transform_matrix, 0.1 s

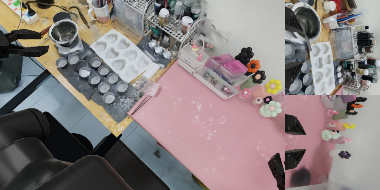R 485 -341 144, 79 22 -57, 28 -96 1, 33. L 211 588 199, 80 -16 -58, -20 -98 0, 67. Camera 165 9 778, 25 23 -94, 68 -73 0
right matrix: 0.547 0.283 0.788 0.485 0.173 -0.959 0.224 -0.341 0.819 0.014 -0.574 0.144; gripper: 0.033
left matrix: 0.564 -0.199 0.802 0.211 -0.118 -0.980 -0.161 0.588 0.818 -0.004 -0.576 0.199; gripper: 0.067

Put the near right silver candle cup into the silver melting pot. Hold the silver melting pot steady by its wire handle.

right gripper: 0.032
left matrix: 0.570 -0.138 0.810 0.193 -0.081 -0.990 -0.112 0.635 0.818 -0.002 -0.576 0.180; gripper: 0.066
